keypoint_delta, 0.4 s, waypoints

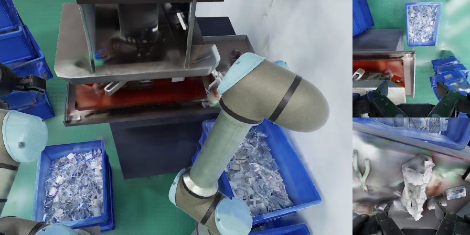R 370 898 803, -22 84 50, -92 0 -40, 76. L -369 555 429, -5 88 47, -99 2 -14, 88. Camera 995, 7 83 55, 100 -8 0

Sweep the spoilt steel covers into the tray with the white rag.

R501474493511500506489501496 L500500500496500499504500501
